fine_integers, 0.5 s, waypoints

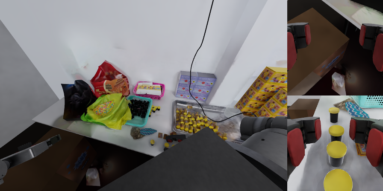R 345 -308 44, 65 68 -35, 73 -69 1, 68. L 707 428 104, 73 2 -68, 2 -100 -1, 106. Base. Head -27 38. Camera 127 -28 756, 70 -34 -63, -45 -89 -2
34493,-30791,4397,-20835,-9058,-14533,6817,70711,42776,10426,-28625,-275,-12465,10600,0,0,0,-4714,6644

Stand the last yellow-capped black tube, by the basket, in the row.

34758,-31224,9512,-20900,-9035,-14608,10589,70709,42786,10420,-28616,-285,-12445,10600,1,1,-4,-4696,6622
